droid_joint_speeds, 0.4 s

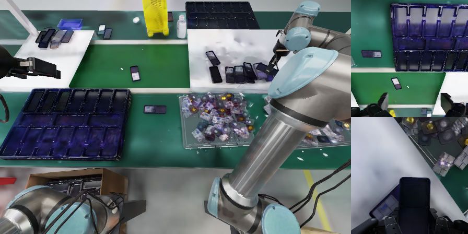R joints 64 -53 72 -109 -93 -78, 709 -518 127, -1 -5 -100, -79 61 -3, 52. L joints 73 -126 111 -103 -81 -15, 374 370 436, 49 1 -87, -1 100 0, 88. Camera 77 2 762, 46 0 -89, 0 -100 0

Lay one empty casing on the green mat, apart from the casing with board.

[0.26, -0.39, 0.60, -0.19, 0.02, 0.02, 0.86, 0.00, 0.00, 0.00, 0.00, 0.00, 0.00, 0.00]
